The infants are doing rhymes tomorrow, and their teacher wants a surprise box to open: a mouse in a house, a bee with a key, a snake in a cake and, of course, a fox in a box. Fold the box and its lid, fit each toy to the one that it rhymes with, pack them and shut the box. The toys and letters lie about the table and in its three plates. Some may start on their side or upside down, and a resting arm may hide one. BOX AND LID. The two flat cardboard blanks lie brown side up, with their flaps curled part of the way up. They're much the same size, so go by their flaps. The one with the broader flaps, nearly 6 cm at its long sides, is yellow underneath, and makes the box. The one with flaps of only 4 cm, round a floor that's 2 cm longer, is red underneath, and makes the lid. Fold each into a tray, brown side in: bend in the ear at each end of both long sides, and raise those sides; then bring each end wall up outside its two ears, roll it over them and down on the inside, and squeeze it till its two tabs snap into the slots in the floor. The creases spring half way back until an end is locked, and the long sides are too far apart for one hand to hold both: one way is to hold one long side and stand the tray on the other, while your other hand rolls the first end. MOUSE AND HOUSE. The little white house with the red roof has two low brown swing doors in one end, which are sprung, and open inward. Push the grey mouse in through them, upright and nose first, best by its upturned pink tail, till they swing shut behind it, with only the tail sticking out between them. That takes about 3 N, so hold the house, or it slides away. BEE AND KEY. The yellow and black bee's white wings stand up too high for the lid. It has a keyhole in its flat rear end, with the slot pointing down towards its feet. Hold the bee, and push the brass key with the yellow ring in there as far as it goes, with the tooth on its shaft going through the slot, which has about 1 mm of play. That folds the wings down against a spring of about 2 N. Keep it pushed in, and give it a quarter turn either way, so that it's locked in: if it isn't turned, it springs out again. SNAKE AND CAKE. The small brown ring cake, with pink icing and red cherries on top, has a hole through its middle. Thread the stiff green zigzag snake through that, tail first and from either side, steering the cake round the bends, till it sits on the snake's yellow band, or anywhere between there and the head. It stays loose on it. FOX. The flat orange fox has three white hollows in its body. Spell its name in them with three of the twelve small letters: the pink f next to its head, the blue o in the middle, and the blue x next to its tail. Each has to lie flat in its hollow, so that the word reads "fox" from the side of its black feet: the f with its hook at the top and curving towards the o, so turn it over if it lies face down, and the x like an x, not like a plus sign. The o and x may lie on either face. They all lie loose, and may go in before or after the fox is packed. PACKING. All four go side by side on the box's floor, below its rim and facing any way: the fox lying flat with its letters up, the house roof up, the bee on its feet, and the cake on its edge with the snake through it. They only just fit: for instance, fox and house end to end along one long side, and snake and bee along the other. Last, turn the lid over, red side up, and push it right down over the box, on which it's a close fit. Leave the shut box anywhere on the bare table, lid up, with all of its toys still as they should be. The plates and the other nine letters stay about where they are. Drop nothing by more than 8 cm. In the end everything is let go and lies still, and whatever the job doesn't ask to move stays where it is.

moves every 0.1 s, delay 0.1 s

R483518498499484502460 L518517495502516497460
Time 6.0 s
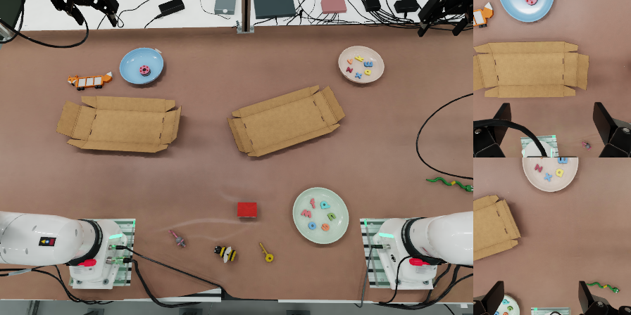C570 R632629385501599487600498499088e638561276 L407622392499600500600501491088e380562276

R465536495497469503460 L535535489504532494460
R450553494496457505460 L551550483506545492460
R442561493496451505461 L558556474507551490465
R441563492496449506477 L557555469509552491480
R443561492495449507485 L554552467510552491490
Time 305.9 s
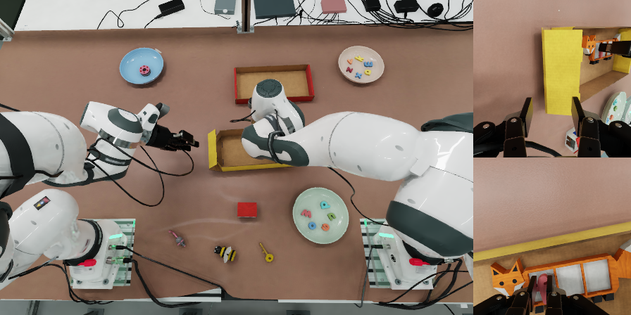C570 R520724349501600500599499486016e579587275 L457704338567575503574433503046e403564261

hold
hold
R500500500500501500514
R500500500500501500509
R500500500500501500509
hold
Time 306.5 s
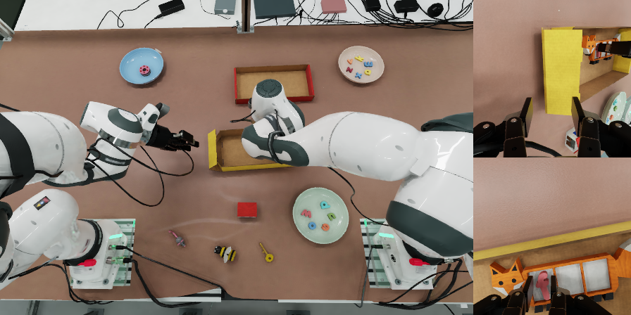C570 R520724349501600500599499486025e579587275 L457704338567575503574433503046e403564261

hold
hold
hold
hold
hold
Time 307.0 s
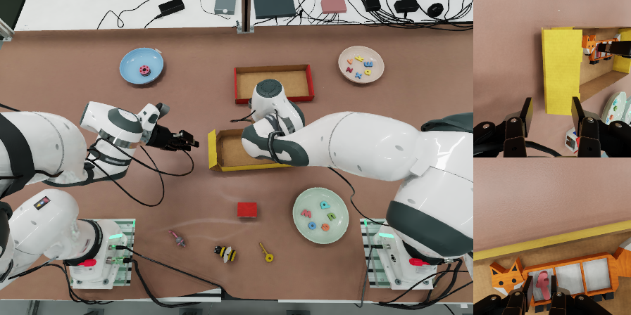C570 R520724349501600500599499485025e579587275 L457704338567575503574433503046e403564261

hold
R500492500
R500484500
R500471500
R502460499
R504445498
R505435496
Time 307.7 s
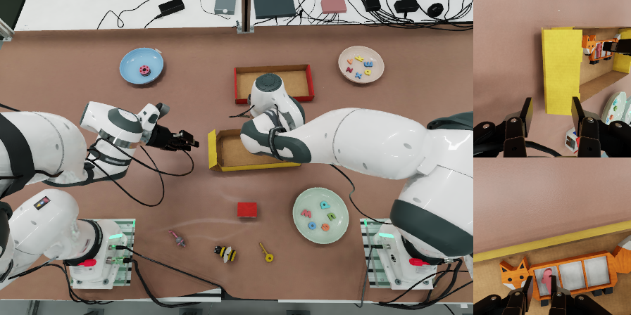C570 R519720350500600499599500484025e580586275 L457704338567575503574433503046e403564261

R520450492501496500506
R535469488501494500506
R551488485501492499506
R548498485500492499500
R548500485501490500500
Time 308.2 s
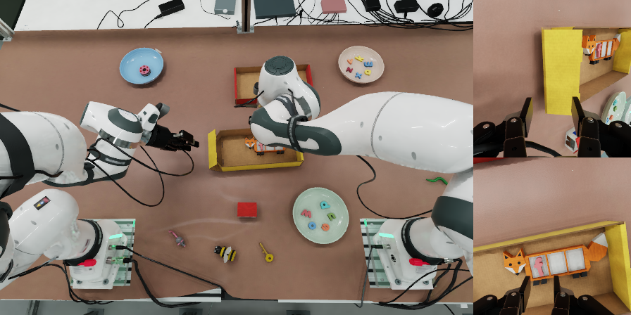C570 R526705350501600499599499486031e591576273 L457704338567575503574433504046e403564261

R548499485502489500500
R549498485502488501500
R542497484501489501500
R537496484501490502500
R532495485501490502500
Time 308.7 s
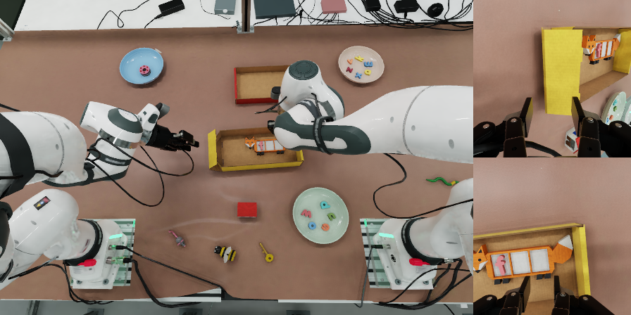C570 R542706348503600498600497494032e600570273 L457704338567575503574433504046e403564261

R528496486502491502500
R525496487501491502500
R520497488501492503500
R517497489501492503500
R514497490502493502500
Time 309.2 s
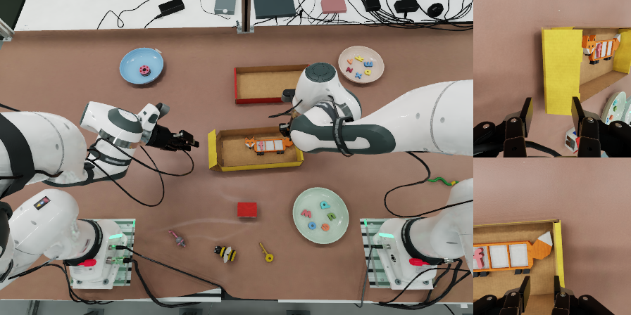C570 R551706345502600498600498499032e607567274 L457704338567575503574433504046e403564261

R513496491502493502500
R512496491502493502500
R512496491502494502500
R509496491501494502500
R506497491501495503500
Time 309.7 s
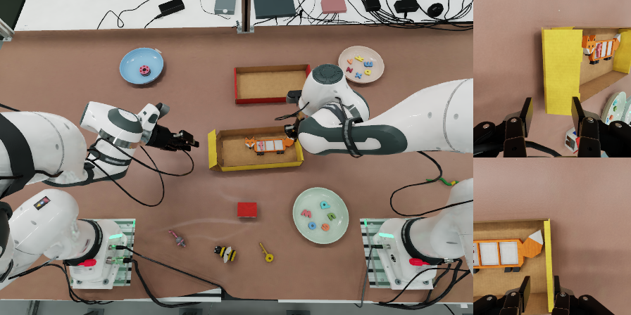C570 R555706345503600499600497502032e611566274 L457704338567575503574433504046e403564261

R503497492501495503500
R502497493502495502500
R502497494502495502500
R502497494502495502500
R502497493501496502500
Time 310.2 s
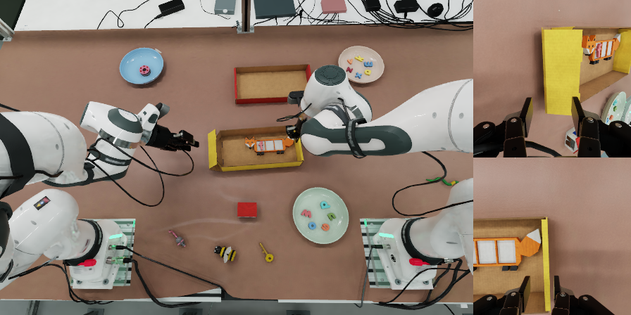C570 R556706344502600499600498503032e612565274 L457704338567575503574433504046e403564261

R501497495500497502500
R501497497
hold
hold
R499501502
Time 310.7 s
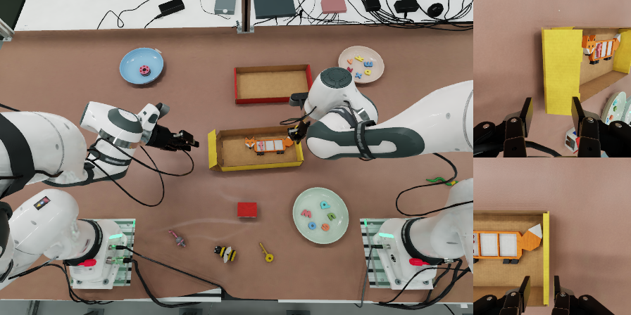C570 R556705342500600499600500506032e616564273 L457704338567575503574433504046e403564261

R499502502
R499502502
R499502502
R499502502
R499502502
R499502502
R501517502 L504503501
R503532502 L508507503
R503532501 L508506505
R504536502 L511505511501498499500
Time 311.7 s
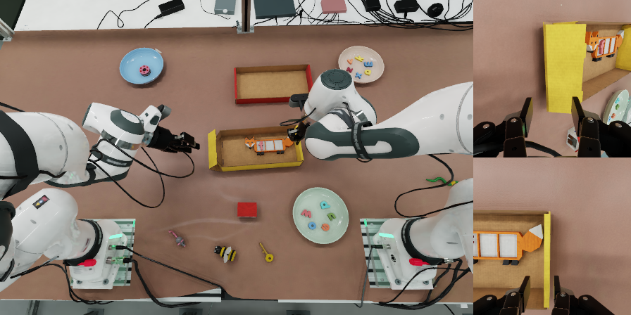C570 R556708342499600500600501507032e613565273 L458706336566575501575434503046e404565262

R503536502 L514504515502497498500
R502536502 L512502515502496498500
R501536503 L509501514503497498500
R501526503499502500468 L506499513503497499500
R500516504499502500468 L505498512503498499500
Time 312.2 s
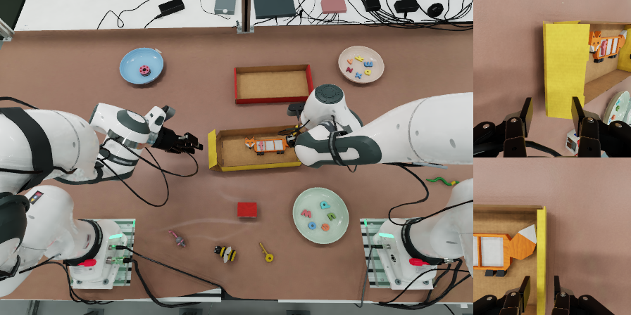C570 R557720342501600501600499507030e602569274 L460709336566575501575434505046e407566264

R498507504499502501470 L505497512503498499500
R496502503499501502487 L506497512503498499500
R497502502499501502490 L504497510503498499500
R497502502499501502490 L502499507
R498501502499501501490 L501500503
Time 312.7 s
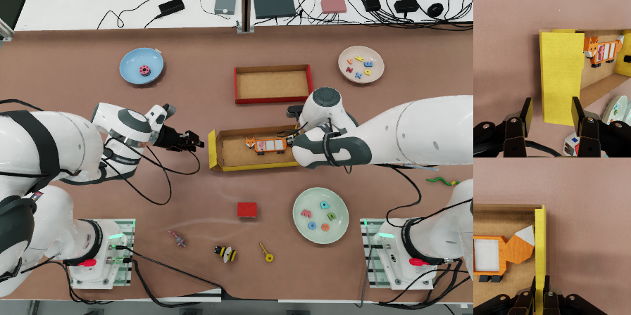C570 R557723342501600501600499507010e600571275 L462708339566575503574433505046e409567263

R499501501
hold
hold
hold
hold
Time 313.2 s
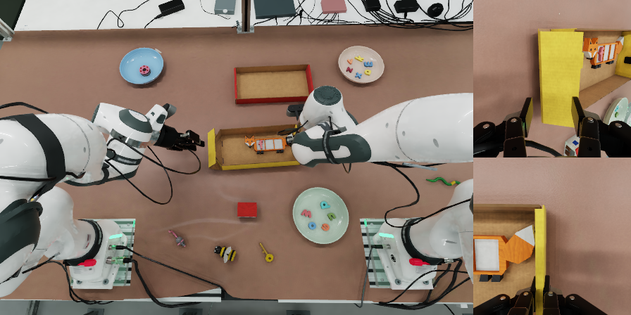C570 R557723343500600500600500506010e600571276 L462708340566575504575434505046e411567263

hold
hold
hold
L504504500
L509510500
L513516501
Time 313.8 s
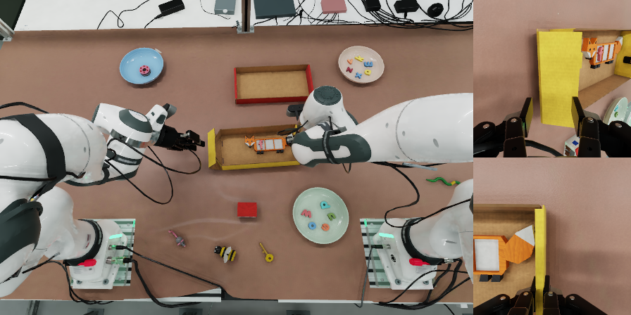C570 R557723343500600500600500506010e600571276 L463708339567574504574433504046e411568263

L514520502
L513523504
L513525505501501503500
L514525505501501503500
L514525505501500503500
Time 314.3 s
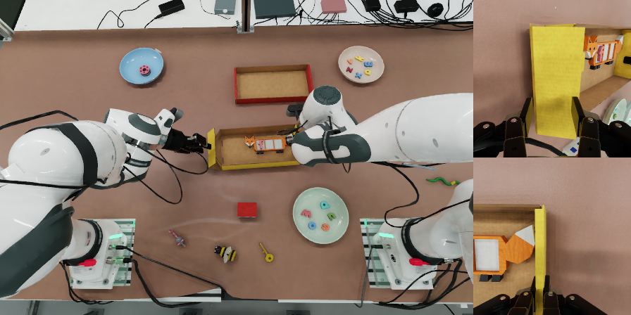C570 R557723343500600500600500506010e600571276 L468714339569573504573431505046e420573263

L514518505
L514510505
L514504505
L515500504
L515499504
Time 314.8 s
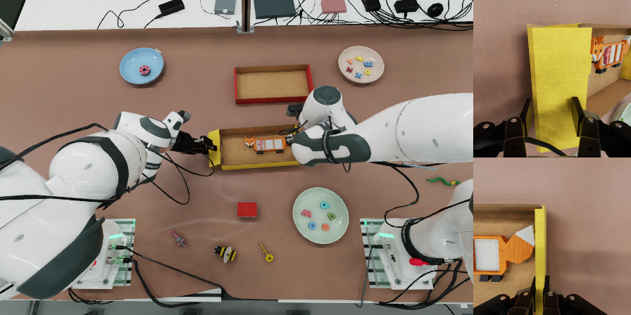C570 R557723343500600500600500506010e600571276 L473718339568574505574432503046e427578261

L516499504
L517499504498498502500
L517499504498498502500
L515499503498498503500
L512500503499498503500
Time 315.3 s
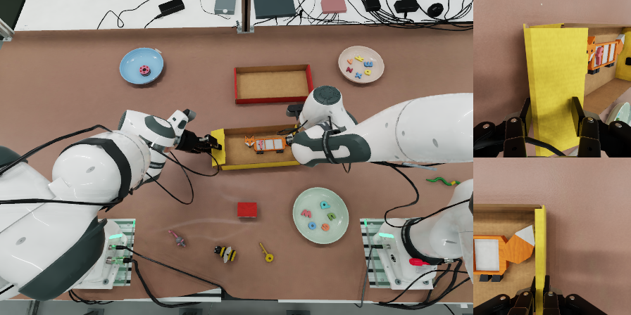C570 R557723343500600500600500506010e600571276 L477717340569573504573431502046e428578261

L512500503499498504500
L513500503498498505500
L515500502498498506500
L514500502498499506500
L511500501499499506500
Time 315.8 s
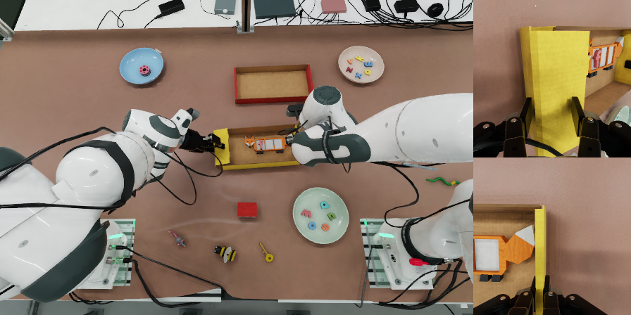C570 R557723343500600500600500506010e600571276 L480717341568574504573432503046e429579261

L507501500499500505500
L505501499499500505500
L504500499498500504500
L504500499498500504500
L504500499498500504500
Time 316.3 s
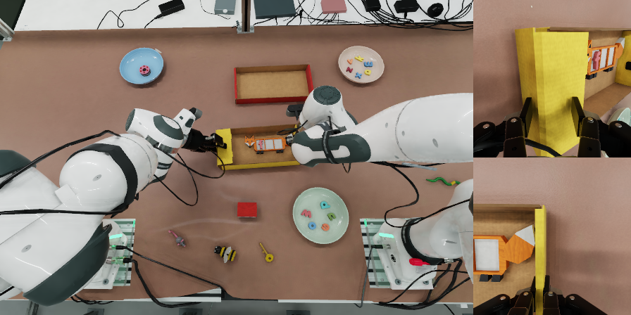C570 R557723343500600500600500506010e600571276 L482717341566575505575434503046e429580260

L503500499499499503500
hold
hold
hold
L498499500
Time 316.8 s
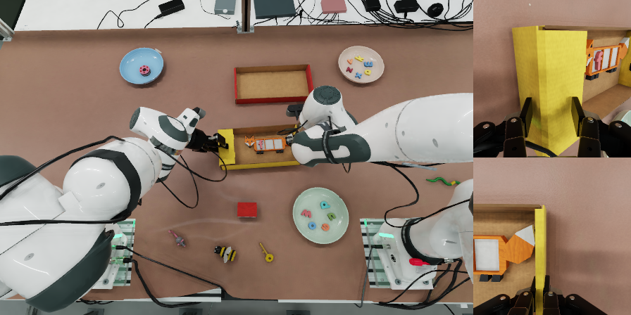C570 R557723343500600500600500506010e600571276 L483717341564577504577436504046e430580258

L498499500
L498499500
L498499500
hold
hold
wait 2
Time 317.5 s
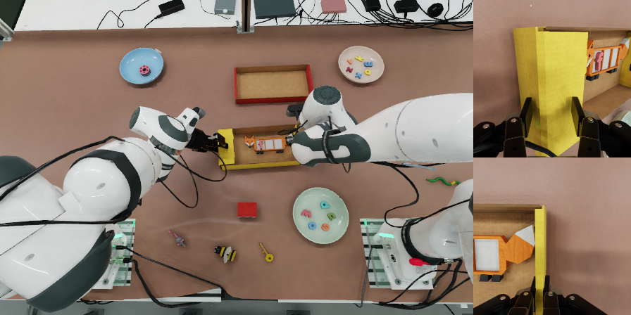C570 R557723343500600500600500506010e600571276 L483717341563577505577436504046e430581258

hold
hold
hold
hold
hold
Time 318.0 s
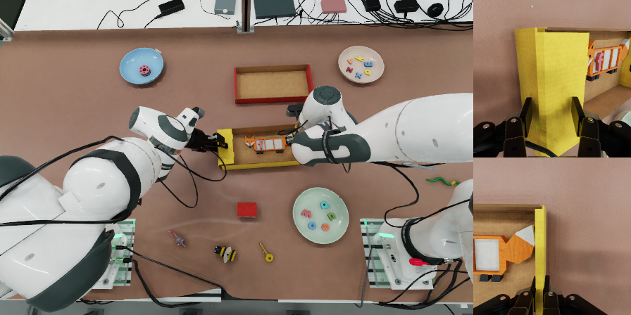C570 R557723343500600500600500506010e600571276 L483717341563577505577436504046e430580258

hold
hold
hold
hold
L503500499499500505500
